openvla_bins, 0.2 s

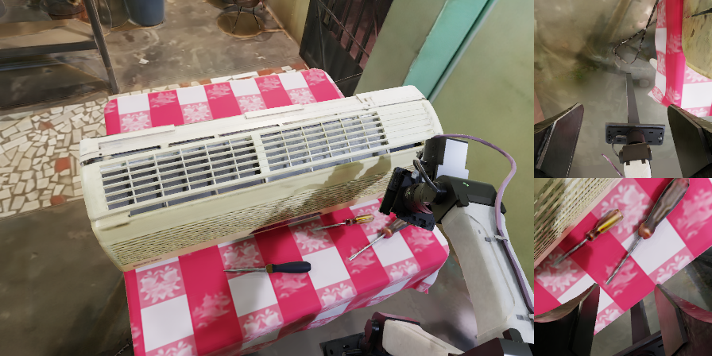R 294 81 721, 10 8 99, 92 36 -12, 57. L -449 67 446, -22 12 97, 96 -16 24, 87. Camera 777, 11 -57 -81

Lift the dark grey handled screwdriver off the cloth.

133 138 142 130 139 144 166 128 128 128 128 128 128 255
